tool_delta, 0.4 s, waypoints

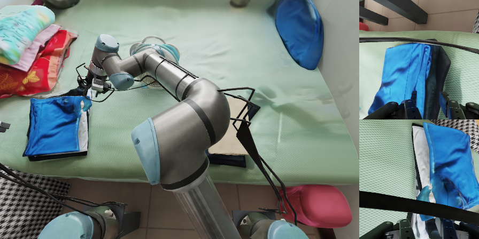R -426 654 488, -56 82 -9, -82 -57 -11, 40. L -761 657 308, 56 82 8, -81 57 -12, 41. Camera 799, 0 88 47, 100 0 0

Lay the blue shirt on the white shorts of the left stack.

R518506397500500500501 L496482401500500500499
